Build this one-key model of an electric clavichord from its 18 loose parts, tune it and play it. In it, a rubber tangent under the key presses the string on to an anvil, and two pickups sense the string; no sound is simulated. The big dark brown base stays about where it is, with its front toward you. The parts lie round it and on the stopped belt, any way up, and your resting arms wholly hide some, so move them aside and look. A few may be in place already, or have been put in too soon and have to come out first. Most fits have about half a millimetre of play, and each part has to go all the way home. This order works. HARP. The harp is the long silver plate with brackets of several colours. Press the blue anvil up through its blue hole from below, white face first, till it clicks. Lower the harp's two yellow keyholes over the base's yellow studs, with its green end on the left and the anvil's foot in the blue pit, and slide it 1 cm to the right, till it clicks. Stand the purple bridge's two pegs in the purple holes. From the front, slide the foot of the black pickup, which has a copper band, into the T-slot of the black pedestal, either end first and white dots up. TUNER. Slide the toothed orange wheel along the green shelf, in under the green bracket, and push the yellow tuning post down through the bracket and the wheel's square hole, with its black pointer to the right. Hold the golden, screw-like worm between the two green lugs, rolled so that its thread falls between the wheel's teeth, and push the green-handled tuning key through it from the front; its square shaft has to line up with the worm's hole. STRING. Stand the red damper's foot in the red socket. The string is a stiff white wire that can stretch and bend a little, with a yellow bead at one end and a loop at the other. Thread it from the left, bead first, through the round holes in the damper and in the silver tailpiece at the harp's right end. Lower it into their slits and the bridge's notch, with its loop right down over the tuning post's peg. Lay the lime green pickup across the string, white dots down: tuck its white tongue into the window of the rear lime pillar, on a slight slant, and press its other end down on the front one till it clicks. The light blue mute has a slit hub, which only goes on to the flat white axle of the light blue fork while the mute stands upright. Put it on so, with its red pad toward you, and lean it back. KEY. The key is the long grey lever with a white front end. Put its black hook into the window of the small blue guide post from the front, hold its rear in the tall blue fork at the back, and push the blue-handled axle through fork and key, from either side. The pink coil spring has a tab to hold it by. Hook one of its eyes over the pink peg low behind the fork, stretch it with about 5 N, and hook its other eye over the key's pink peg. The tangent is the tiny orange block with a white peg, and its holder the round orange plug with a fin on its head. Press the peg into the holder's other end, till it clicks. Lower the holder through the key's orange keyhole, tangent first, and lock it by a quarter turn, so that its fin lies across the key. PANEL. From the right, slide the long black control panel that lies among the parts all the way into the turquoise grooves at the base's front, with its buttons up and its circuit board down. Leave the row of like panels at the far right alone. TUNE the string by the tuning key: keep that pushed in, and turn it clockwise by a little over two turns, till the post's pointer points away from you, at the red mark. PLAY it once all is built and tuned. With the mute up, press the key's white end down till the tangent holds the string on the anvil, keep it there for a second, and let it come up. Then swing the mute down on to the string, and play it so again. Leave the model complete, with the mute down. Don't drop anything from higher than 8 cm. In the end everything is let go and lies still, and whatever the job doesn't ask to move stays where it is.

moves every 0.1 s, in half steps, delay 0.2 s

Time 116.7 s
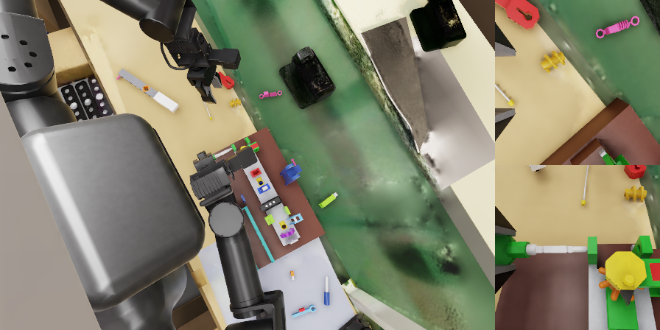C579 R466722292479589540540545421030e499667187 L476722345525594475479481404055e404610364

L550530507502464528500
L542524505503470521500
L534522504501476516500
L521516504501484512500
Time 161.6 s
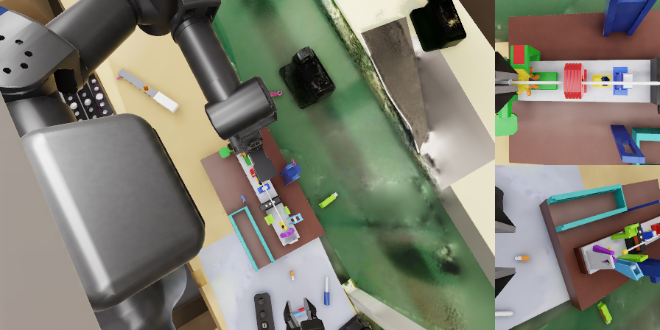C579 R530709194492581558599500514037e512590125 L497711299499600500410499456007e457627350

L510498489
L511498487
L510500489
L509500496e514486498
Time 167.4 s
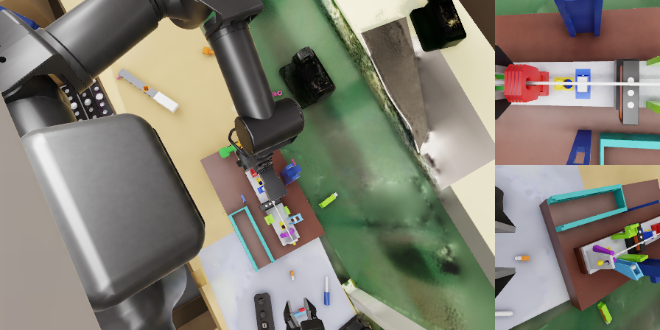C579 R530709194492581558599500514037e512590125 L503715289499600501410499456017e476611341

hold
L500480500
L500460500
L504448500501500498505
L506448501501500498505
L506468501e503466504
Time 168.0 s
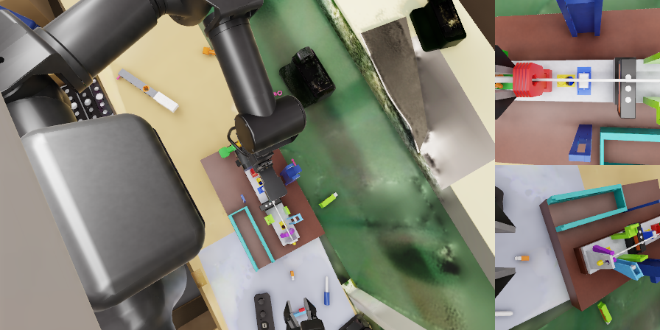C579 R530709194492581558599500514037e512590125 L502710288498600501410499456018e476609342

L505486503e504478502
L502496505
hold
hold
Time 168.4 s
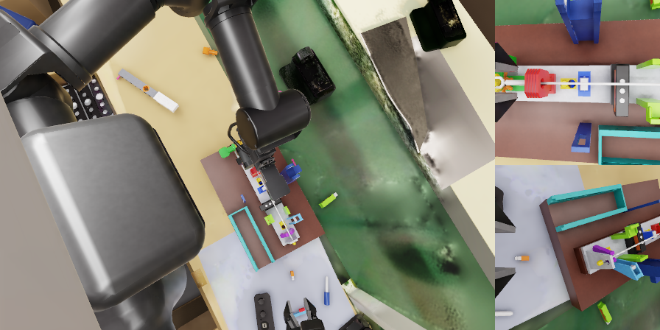C579 R530709194492581558599500514037e512590125 L503705289499600501410499455022e476604343

hold
R508500520497506501500 L490502511496496496500
R517500538495514502500 L483502521490492493500
R531494572495522502500 L470504539485486490500
R539494588494528504500 L463504548482482487500
R548490614492534503500 L449506562477478484500
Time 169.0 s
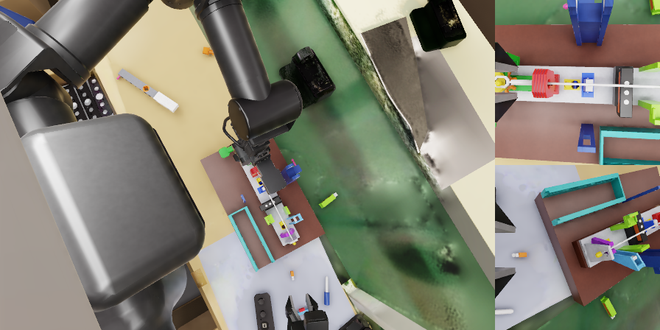C579 R533710198495583555600502506037e513593126 L502705291504600496412501453022e469604348

R555492623489540504500 L443506565473478482500
R556486635492540503507 L436508571472480484500
R558486634492538503507 L436506571470482483500
R564488632489540504509 L436506575471484481500
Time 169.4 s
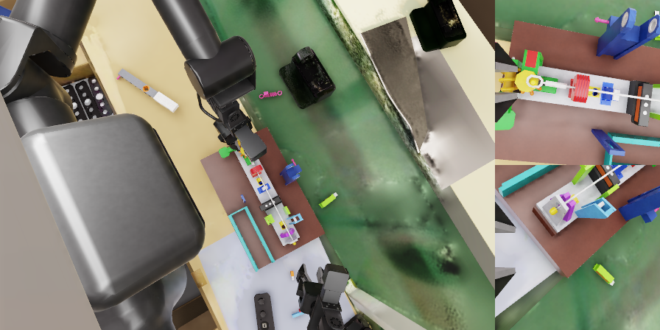C579 R542710218506588546597505477038e519607131 L494705303518596480419504442022e441605363

R565490630489542504506 L437508578473486482500
R559516623489542504505 L430510586474486485500
R552546611488544505500e515602635 L425512597476488486500
R536570585488540505500e497588619 L425514597485490490500
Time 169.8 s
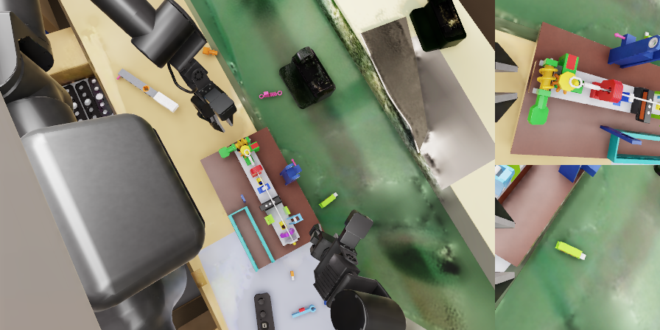C579 R554710242516593533585504448047e528629151 L483706316534586462423502436022e405604365

R522582567490536506500 L429514594493492496500
R516574544490530506500 L443510574496496498500
R511560537493524505500 L453510564
R513538524496516503500 L468506542
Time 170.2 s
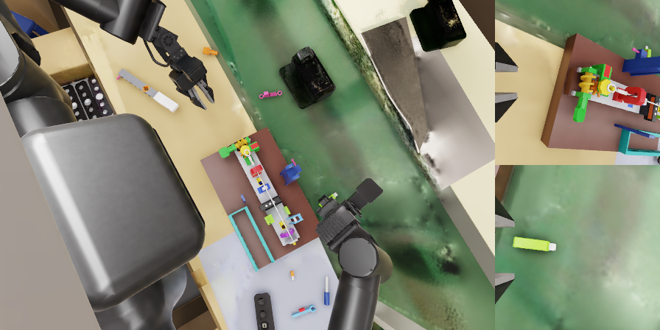C579 R561724258521596520567501426049e529645173 L469707333541579455426500433022e385603358

R507524517497510501500 L479504530500498500500
R505510507 L491502513
R503502504 L495502506
hold
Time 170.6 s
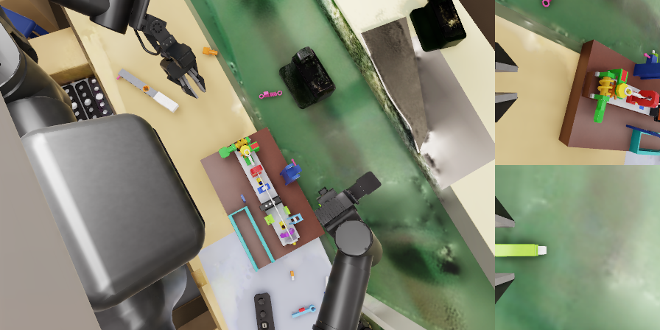C579 R563732263521597515559500419049e528649182 L464708341542579455426500432022e382603356

hold
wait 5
R503516499500500500486
R504530500500500500486
R502532501499500502490
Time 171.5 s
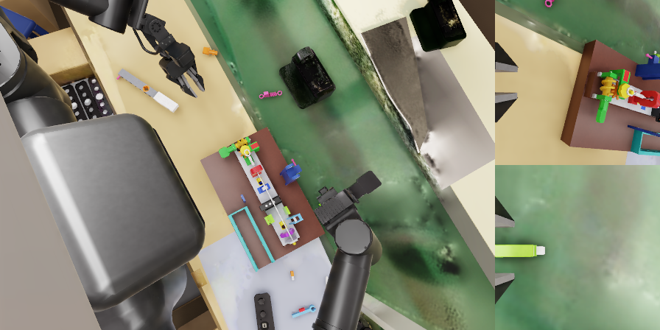C579 R563732263521597515559500419047e528649183 L463708341542579455427500432022e382603356

R499518502
R501514503500500500493
R501516503500500500493
R499516502500500500495
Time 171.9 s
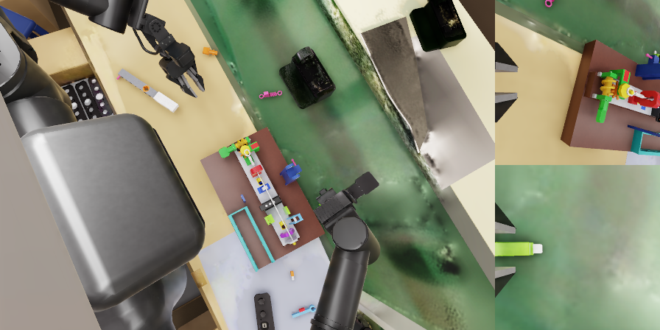C579 R564737263521597515559499419035e527649185 L463708341542579455427500432022e382603356

R501514503
R499516502
R499512502
R499508502
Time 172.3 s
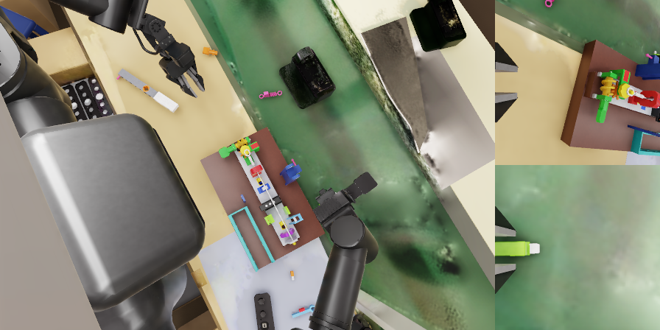C579 R564740263522597515559499419030e527650186 L463708341542579455427500432022e382603356

R499506502
R499504502502498501477
R499502502501498503477
R501500498499500502485
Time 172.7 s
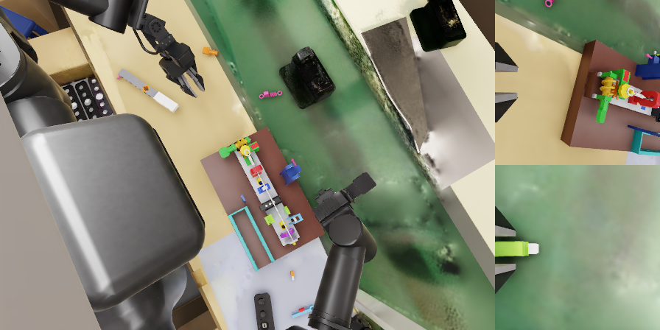C579 R564742263521597515559499419026e527650187 L463708341542579455427500432022e382603356

R500500500500500500491
R497500501500500500491
R497500501500500500491
hold
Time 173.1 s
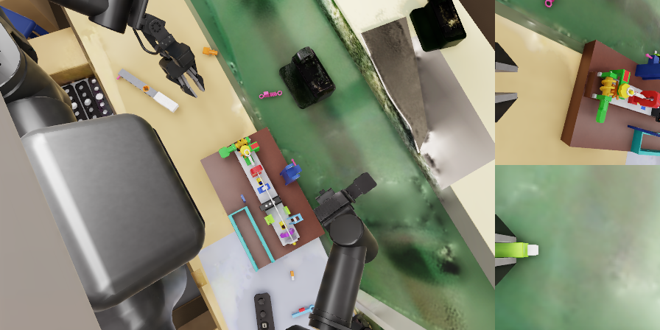C579 R565742263521597515559500419016e527650187 L463708341542579455427500432022e382603356

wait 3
R500478500
R500458500
R496426498500502500490
R489406495499504502490
R480386495500504504490
R476376490497506505490
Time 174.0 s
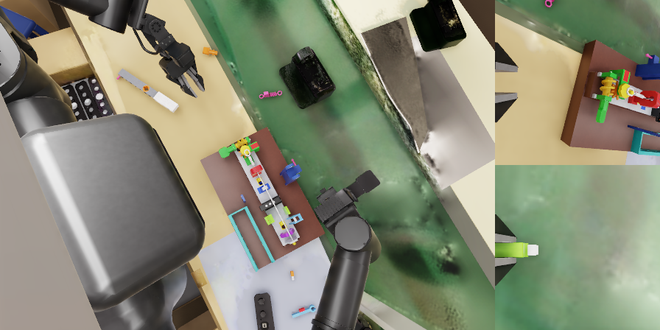C579 R563731263520597514558499419016e528649184 L463708341542579455427500432022e382603356

R473368491498506504490
R472370493498506504490
R441410484498506504490
R411446476498506504490
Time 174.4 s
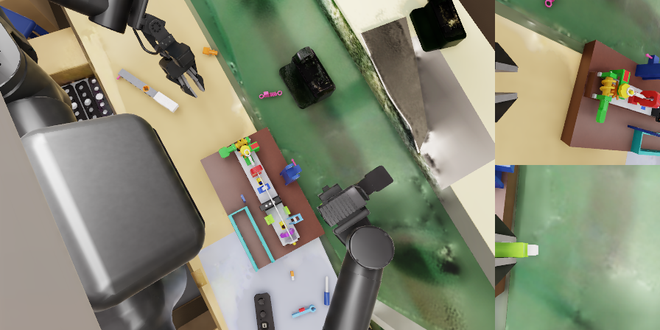C579 R556706261516598510554500416016e530646177 L463708341542579455427500432022e382603356

R380482463496506507490e518454437
R376496456496504504490
R389520463496502504490
R403542470496504504490e489502481
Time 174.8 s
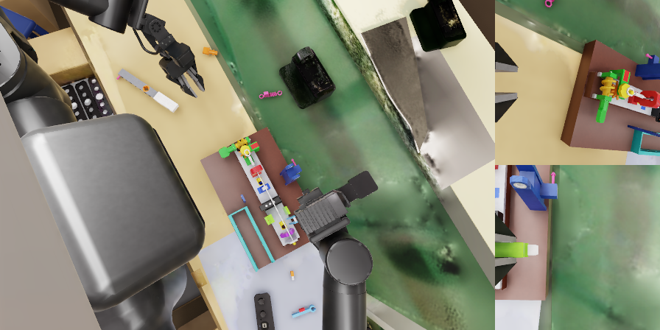C579 R538696256513599508548501413016e531640168 L463708341542579455427500432022e382603356

R429552476496504504490e492504489
R448552483496502504490
R470538489
R477528493
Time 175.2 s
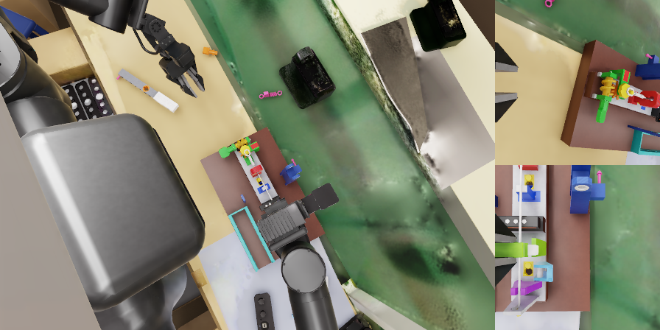C579 R521704251510599505546500411016e529640164 L463708341542579455427500432022e382603356

R493512496e508492502
R498506499e512488504
R506498501
hold
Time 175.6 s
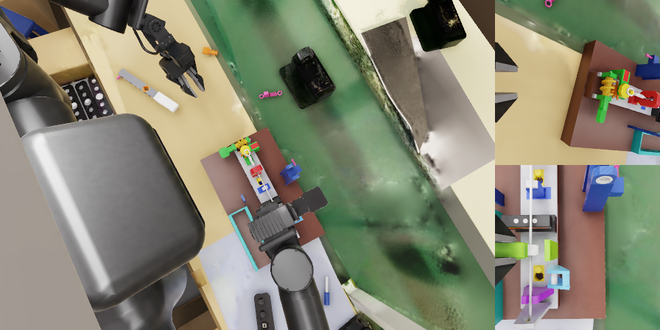C579 R516708249509600504545500411016e528641164 L463708341542579455427500432022e382603356

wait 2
R504502502
R507506504
R509506504
R507504504e518484509
